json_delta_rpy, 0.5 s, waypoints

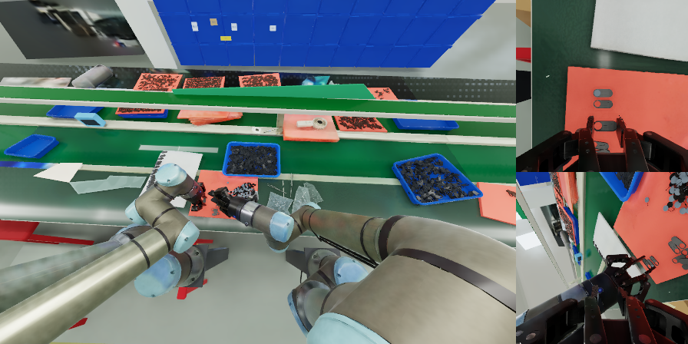R 257 172 214, 40 84 -38, -53 -13 -84, 30. L 279 266 59, 1 -1 -100, 100 0 1, 34. Camera 95 -11 773, 44 1 -90, 2 -100 0

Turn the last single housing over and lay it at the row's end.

{"right": {"position": {"x": -7.0, "y": -4.1, "z": -2.2}, "rotation": {"roll": -0.2, "pitch": 0.1, "yaw": 0.1}, "grip": 0.34}, "left": {"position": {"x": -1.5, "y": 1.5, "z": -16.1}, "rotation": {"roll": 0.4, "pitch": 0.0, "yaw": 0.0}, "grip": 0.00}}
